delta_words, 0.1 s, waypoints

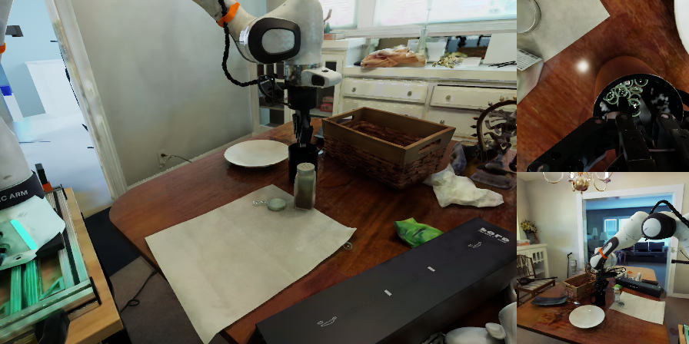R 101 288 681, 0 100 -1, -7 1 100, 17. Camera 382, -3 46 89, 100 6 0

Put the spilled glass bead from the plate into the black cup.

R right 6 down 16 away 2 tipaway 1 close 17
